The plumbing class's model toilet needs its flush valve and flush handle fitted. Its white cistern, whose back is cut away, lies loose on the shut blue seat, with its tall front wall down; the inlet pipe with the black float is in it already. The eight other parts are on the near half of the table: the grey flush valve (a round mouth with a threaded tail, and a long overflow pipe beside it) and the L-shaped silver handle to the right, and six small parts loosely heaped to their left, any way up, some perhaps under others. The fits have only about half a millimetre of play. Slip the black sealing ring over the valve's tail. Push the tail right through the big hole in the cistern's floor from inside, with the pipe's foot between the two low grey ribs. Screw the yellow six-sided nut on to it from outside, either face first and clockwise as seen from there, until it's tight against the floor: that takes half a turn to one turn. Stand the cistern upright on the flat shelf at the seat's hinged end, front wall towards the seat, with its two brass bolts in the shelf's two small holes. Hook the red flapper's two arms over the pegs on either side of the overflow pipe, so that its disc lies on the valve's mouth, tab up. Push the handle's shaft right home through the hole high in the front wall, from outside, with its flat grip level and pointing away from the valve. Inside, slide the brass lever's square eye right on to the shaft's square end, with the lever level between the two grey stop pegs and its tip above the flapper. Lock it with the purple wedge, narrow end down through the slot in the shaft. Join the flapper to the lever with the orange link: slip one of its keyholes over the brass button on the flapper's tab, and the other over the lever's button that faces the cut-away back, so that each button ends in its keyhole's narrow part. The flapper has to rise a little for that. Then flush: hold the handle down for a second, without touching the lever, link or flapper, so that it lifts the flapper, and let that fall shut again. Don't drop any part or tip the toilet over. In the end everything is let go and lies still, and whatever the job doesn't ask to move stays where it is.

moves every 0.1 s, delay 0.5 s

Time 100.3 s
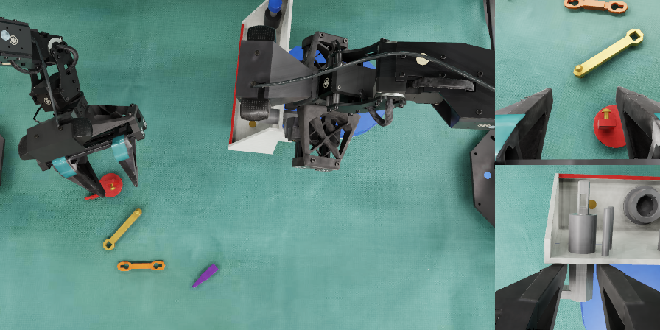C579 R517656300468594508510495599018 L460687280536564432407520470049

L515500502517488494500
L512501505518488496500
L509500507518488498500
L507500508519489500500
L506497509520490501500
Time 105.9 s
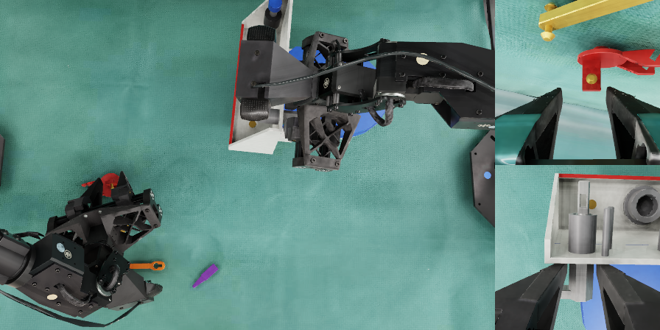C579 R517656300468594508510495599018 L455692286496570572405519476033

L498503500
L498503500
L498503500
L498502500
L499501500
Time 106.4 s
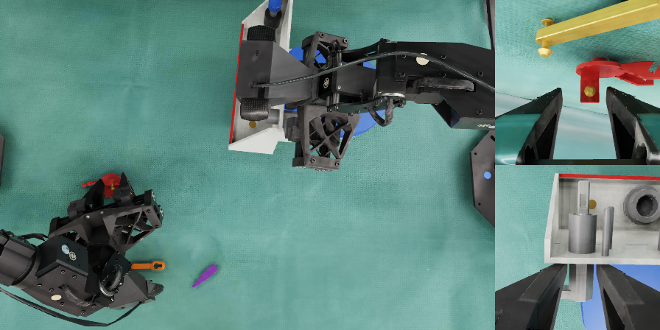C579 R517656300468594508510495599018 L455693286496570572405519475033

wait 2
L500500500500499500467
L500500500500499500467
L500500500500499500481
L501500500500500500488
L501500500500500500488
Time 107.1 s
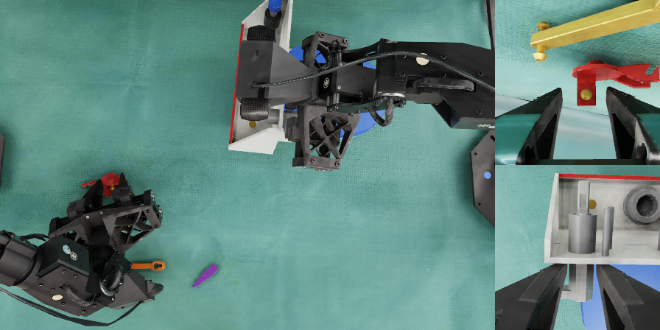C579 R517656300468594508510495599018 L455694286495570572405519475033

L501500500500500500488
L500485500
L501471500
L505462501498504498490
L509461503496507496490
L516469508495514495490
L519476514494518494490
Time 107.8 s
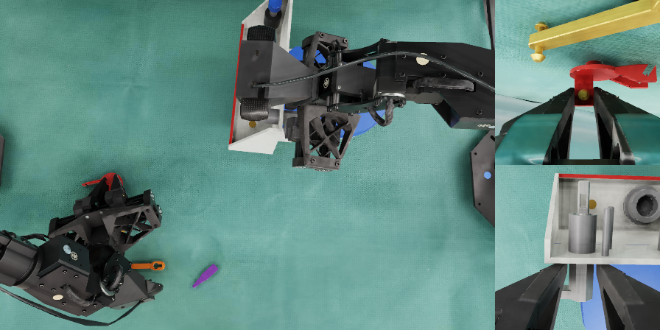C579 R517656300468594508510495599018 L454694286493569572405518474014

L521483519494521494490
L524486521494522493490
L525490522495523493490
L526492523496523493490
L525494522497523494490
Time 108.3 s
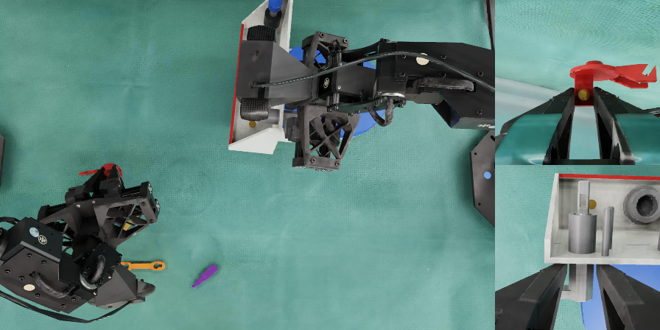C579 R517656300468594508510495599018 L458681288503572569403520484014

L525495521497523494490
L525496520498524493490
L524497518498524493490
L522496516499524493490
L521495514499524493490
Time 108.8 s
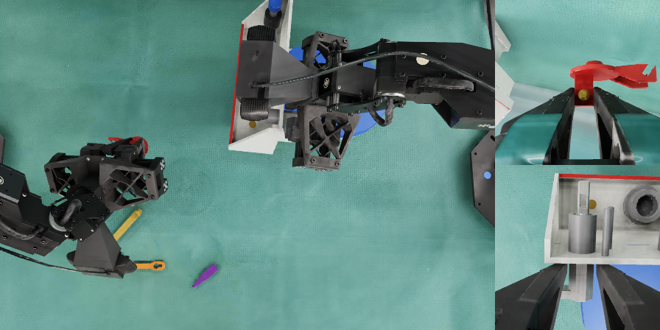C579 R517656300468594508510495599018 L468677298531576557405528513014

L521494511500524493490
L519494509500523493490
L518493506500524493490
L516492504500524493490
L515490502500524493490
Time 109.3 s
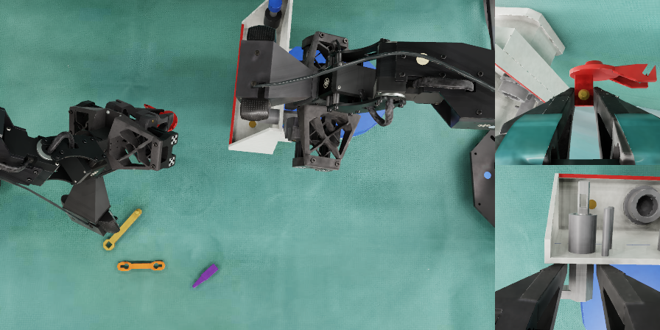C579 R517656300468594508510495599018 L478676307555573540418538543014

L514490499500524493490
L514487498499523493490
L515485498497522492490
L514483498498523493490
L512482498499524494490
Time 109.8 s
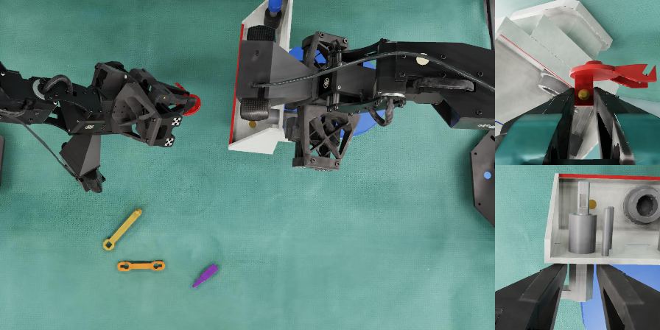C579 R517656300468594508510495599018 L486673312572567518441545567014

L511481498500525496490
L511480499500525497490
L511481502500523500490
L512481503501521501490
L518484503502517502490
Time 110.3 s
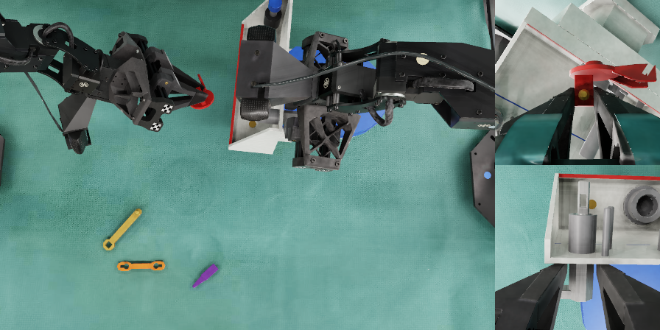C579 R517656300468594508510495599018 L491668312579560491471550582014

L524487503502513502490
L527492500501508501490
L526493497501505499490
L524494495500503499490
L521495494
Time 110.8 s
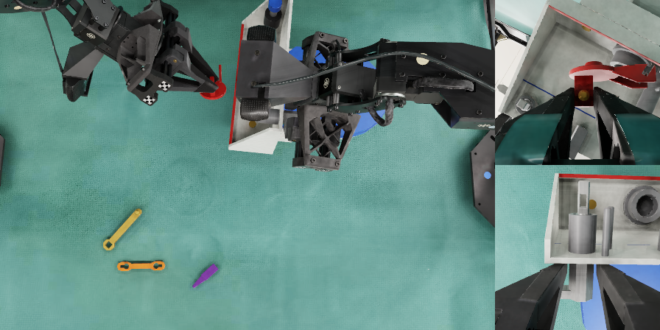C579 R517656300468594508510495599018 L495662313572560466501548587014

L515495495
L512494496
L512495497
L512495498
L513495498
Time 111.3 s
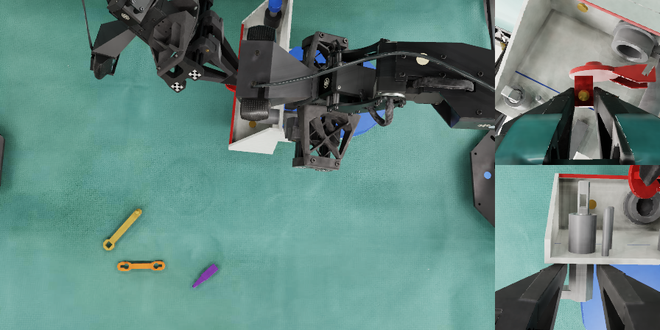C579 R517656300468594508510495599018 L504661315567563461507547588014

L513494498
L511494498
L508494497
L506493496
L505493496
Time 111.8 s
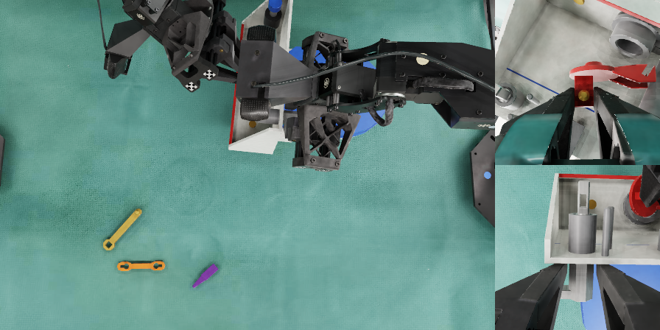C579 R517656300468594508510495599018 L508661315567563461507547588014

L505492495
L504493496
L502495497
L501498498
L500498499
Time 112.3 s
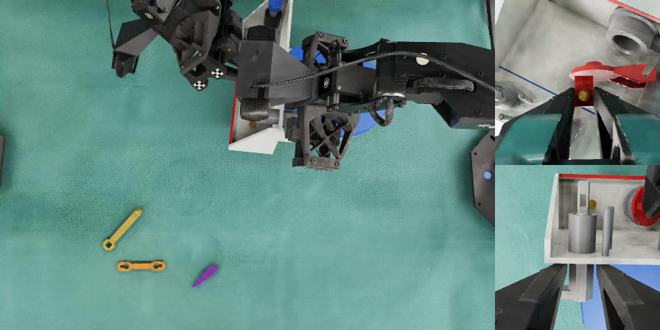C579 R517656300468594508510495599018 L510662316567563461507547588014

hold
hold
hold
hold
hold
